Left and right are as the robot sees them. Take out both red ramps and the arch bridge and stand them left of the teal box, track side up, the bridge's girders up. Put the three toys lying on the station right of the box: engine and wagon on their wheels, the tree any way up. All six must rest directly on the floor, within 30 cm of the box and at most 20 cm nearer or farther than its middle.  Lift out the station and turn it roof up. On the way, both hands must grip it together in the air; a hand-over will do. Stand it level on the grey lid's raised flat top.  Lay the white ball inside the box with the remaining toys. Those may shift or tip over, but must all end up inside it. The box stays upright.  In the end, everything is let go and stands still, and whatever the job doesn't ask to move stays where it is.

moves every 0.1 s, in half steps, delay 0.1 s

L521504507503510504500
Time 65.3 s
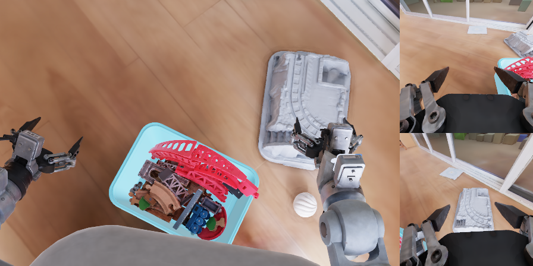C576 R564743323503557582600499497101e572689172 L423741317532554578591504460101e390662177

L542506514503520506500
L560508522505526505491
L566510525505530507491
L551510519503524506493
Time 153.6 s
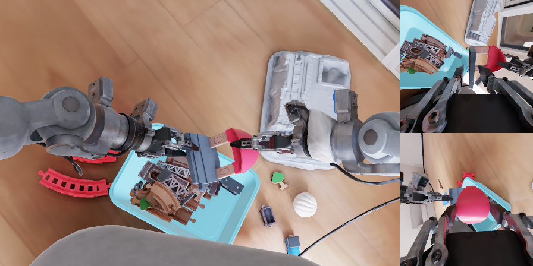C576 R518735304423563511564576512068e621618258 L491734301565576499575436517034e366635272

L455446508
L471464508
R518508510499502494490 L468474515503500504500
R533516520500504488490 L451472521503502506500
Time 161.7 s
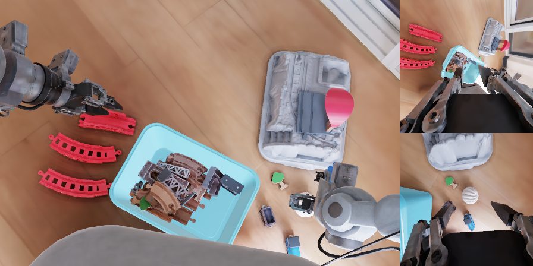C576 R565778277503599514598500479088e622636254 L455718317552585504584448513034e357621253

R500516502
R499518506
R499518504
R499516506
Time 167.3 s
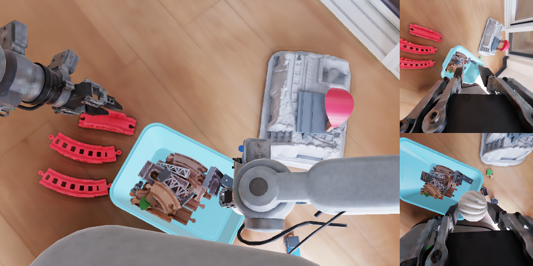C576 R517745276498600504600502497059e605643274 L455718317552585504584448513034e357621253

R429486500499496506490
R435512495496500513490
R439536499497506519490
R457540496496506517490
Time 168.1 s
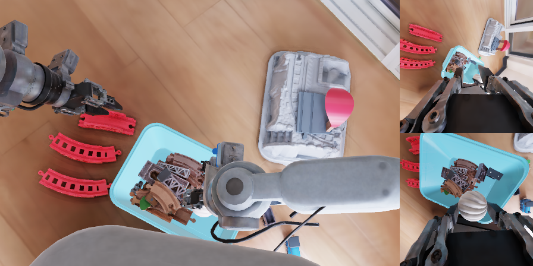C576 R499756275480598503598520493059e599653274 L455718317552585504584448513034e357621253

R506574497
R502562498
R506564497499502494490e482540488
R504570497499500492490e474546488
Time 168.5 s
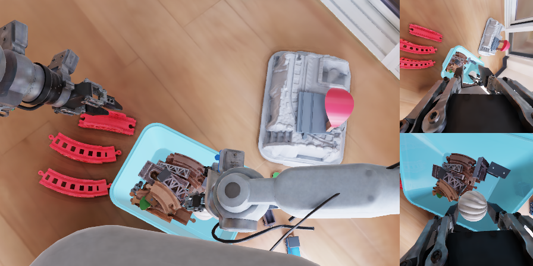C576 R500769275480598502598520491059e597659272 L455718317552585504584448513034e357621253

R501560496499500494490
R502560502501500494490
R504570499499500492490
R504562497499500494490
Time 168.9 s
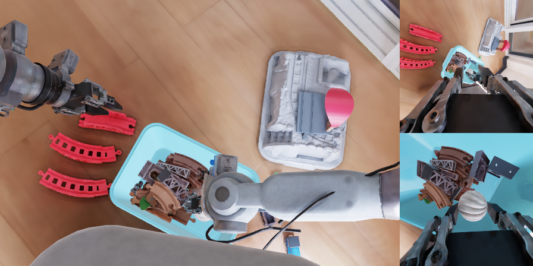C576 R500784274486599501599514491059e592667270 L455718317552585504584448513034e357621253

R506552499499500496490
R504550499499500496490
R502546498e484530484
R500540500e489526481
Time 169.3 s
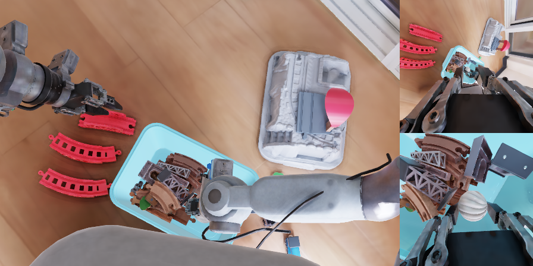C576 R501792275488599501599512491059e588671270 L455718317552585504584448513034e357621253

R500522500
R498508502
R496502503502500500514
R496502503502500500511
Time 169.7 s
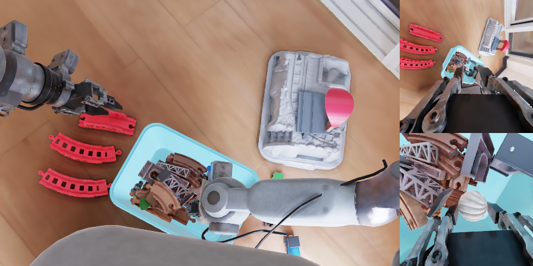C576 R501796274488599501599512491060e587674268 L455718317552585504584448513034e357621253

R498502502500500500509
hold
hold
hold
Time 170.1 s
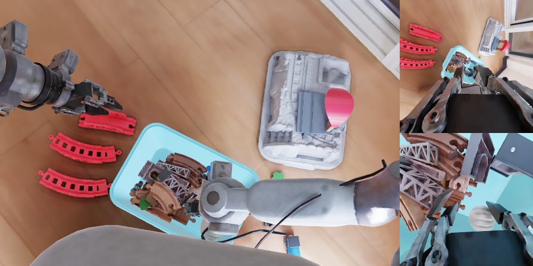C576 R501796274489599501599511491069e586674268 L455718317552585504584448513034e357621253

hold
hold
hold
R498480500
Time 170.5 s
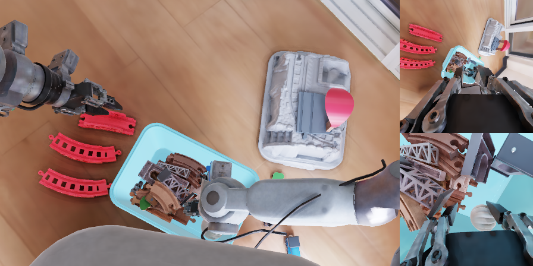C576 R501796274489599501599511491069e587674268 L455718317552585504584448513034e357621253

R500460500
R500442502501500504500
R500436500
R498420500501500508500
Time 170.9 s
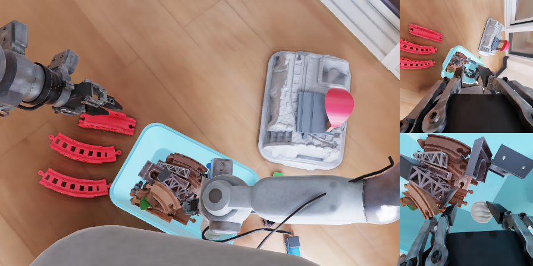C576 R501788274487599501599513491069e590671268 L455718317552585504584448513034e357621253

R492404501502500512500e550472481
R496398503502502512500e555472474
R492396501502500514500
R506402497502498516500
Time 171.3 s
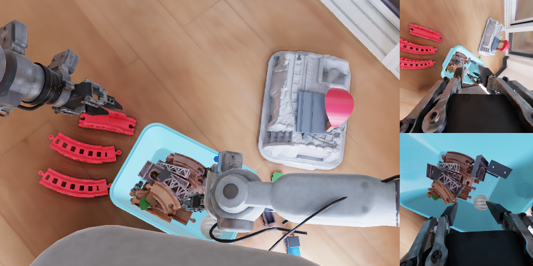C576 R499767275479598502597521490069e601663264 L455718317552585504584448513034e357621253

R520408495503500518500
R527432490503500518500
R525450490502500516500e560466439
R517476492501500508500e533486461
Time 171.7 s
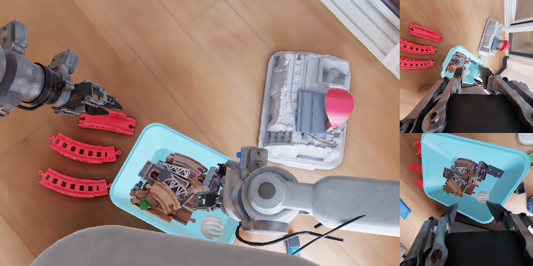C576 R503754274468595503594532491069e611655259 L455718317552585504584448513034e357621253

R505492495
hold
hold
hold
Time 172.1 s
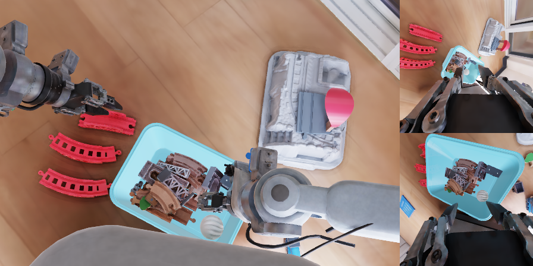C576 R504752274466594504594534491069e615654254 L455718317552585504584448513034e357621253

hold
hold
hold
hold
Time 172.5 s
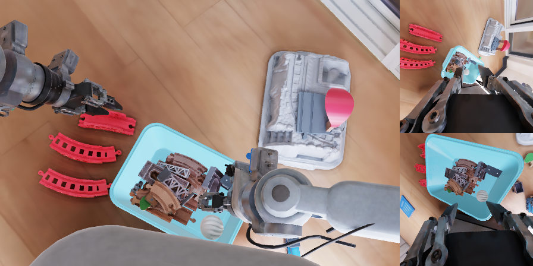C576 R505752274466594504594534491069e615654254 L455718317552585504584448513034e357621253

hold
hold
hold
hold
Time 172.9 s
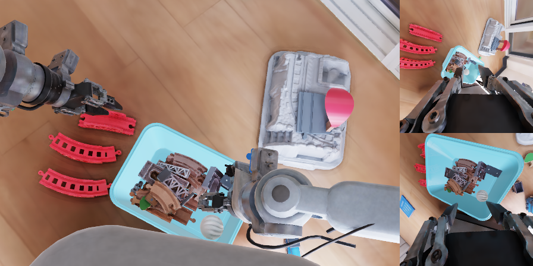C576 R505752274466594504594534491069e615653254 L455718317552585504584448513034e357621253

hold
hold
hold
hold
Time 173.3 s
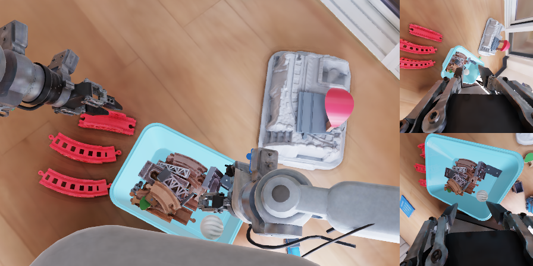C576 R505752274466594504594534491069e615653254 L455718317552585504584448513034e357621253

done
